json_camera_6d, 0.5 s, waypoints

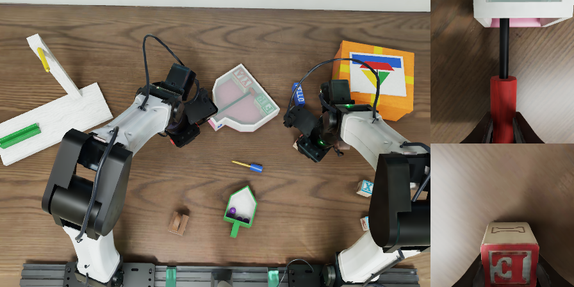R 233 6 926, -16 22 96, 66 -70 27, 30. L -74 -30 920, 16 20 97, 58 77 -26, 16. Camera 892, 2 -33 -95
{"right": {"position": [0.233, 0.006, 0.926], "rotation": [-0.734, -0.678, 0.038, 0.661, -0.701, 0.270], "gripper": 0.030}, "left": {"position": [-0.074, -0.030, 0.920], "rotation": [0.801, -0.598, -0.004, 0.577, 0.775, -0.258], "gripper": 0.016}}

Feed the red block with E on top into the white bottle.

{"right": {"position": [0.233, 0.006, 0.926], "rotation": [-0.734, -0.678, 0.039, 0.661, -0.700, 0.270], "gripper": 0.000}, "left": {"position": [-0.075, -0.028, 0.919], "rotation": [0.816, -0.579, -0.013, 0.555, 0.788, -0.269], "gripper": 0.000}}
